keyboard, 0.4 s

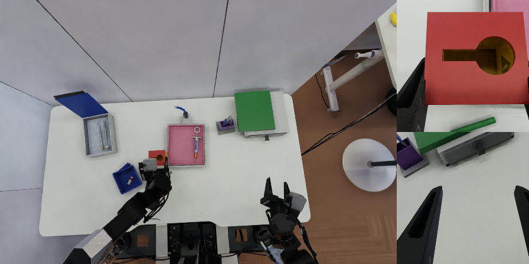R 263 728 -30, 16 47 86, 94 19 -28, 61. L -173 834 58, -5 61 79, 100 -1 6, 66. Camera 960, -1 98 20, 100 1 0

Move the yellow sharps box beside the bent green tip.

R> a37 f15 w19 k3 q2 l1 x6 L> d24 f12 s38 e1 x41
